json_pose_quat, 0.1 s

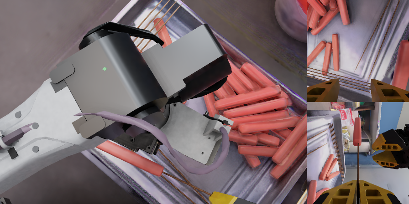R 200 -75 382, 25 97 -1, 1 1 100, 1. L 262 56 429, 14 -7 -99, -99 -1 -14, 34. Camera 146 2 1001, 23 11 -97, 43 -90 0
{"right": {"position": [0.200, -0.075, 0.382], "rotation": [0.087, 0.093, 0.704, 0.699], "gripper": 0.001}, "left": {"position": [0.262, 0.056, 0.429], "rotation": [0.025, -0.708, 0.702, -0.074], "gripper": 0.034}}

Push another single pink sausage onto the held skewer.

{"right": {"position": [0.201, -0.076, 0.382], "gripper": 0.000}, "left": {"position": [0.292, 0.063, 0.410], "rotation": [0.010, -0.703, 0.709, -0.055], "gripper": 0.031}}
